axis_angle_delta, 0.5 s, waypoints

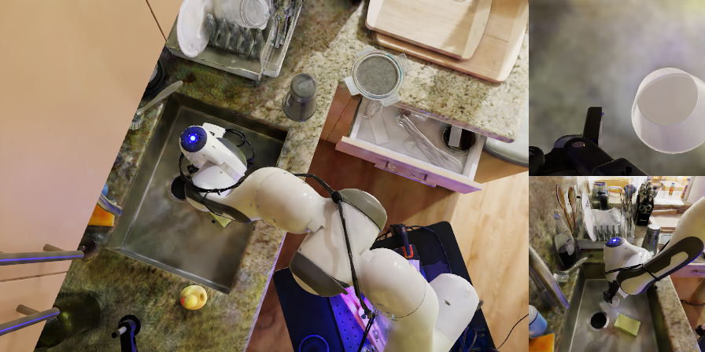R 556 386 66, -3 -2 -100, -16 99 -2, 80. Camera 274 299 1387, 16 -4 -99, -28 -96 0

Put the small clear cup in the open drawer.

position: 0.7 0.7 -3.2; rotation: 0.71 -0.70 0.00 1.7; gripper: 8.0
